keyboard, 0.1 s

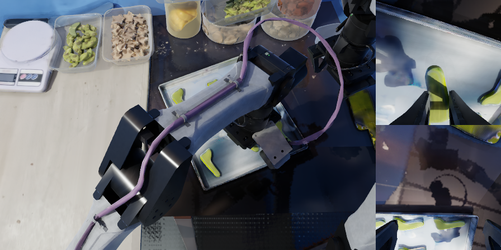R 277 582 401, 0 100 -1, 41 -1 -91, 79. L 98 648 300, -1 100 -1, -77 -1 -64, 17. Camera 688, -4 88 46, 100 5 0

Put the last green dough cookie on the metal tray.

L> x13
